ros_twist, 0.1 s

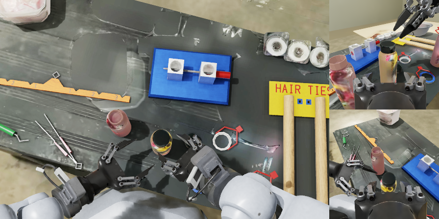R 290 -1 195, 33 55 -76, 85 -52 0, 60. L 265 60 104, 69 -58 -43, -65 -76 0, 80. Camera 165 -23 1134, 21 6 -98, 26 -97 0

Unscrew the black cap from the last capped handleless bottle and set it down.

right_twist: {linear: {x: 0.020, y: 0.029, z: -0.050}, angular: {x: 0.00, y: 0.00, z: 0.00}}
right_gripper: {position: 0.061}
left_twist: {linear: {x: 0.064, y: -0.053, z: -0.039}, angular: {x: -0.03, y: -0.03, z: -0.05}}
left_gripper: {position: 0.075}
